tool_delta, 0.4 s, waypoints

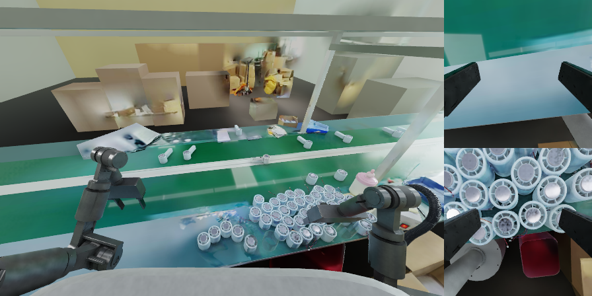R 419 654 352, -2 95 30, 100 2 1, 94. L -427 645 425, 1 100 1, 100 -1 2, 94. Base. Camera 783, 0 58 81, 100 0 0

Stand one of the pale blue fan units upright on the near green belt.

R499500501500500500500 L500500500500500500500 B519497516
